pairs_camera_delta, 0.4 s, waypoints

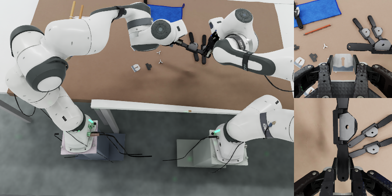R 304 -240 1140, -17 20 96, 44 -86 26, 24. L 118 -294 1100, 20 -15 97, 91 39 -13, 44. Camera 1114, 1 -37 -93

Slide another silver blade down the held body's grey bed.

R: position x=+1 y=+0 z=+0 grip=-24 | L: position x=+75 y=+5 z=-5 rotation rx=+7.3 ry=+4.4 rz=+0.3 grip=-40
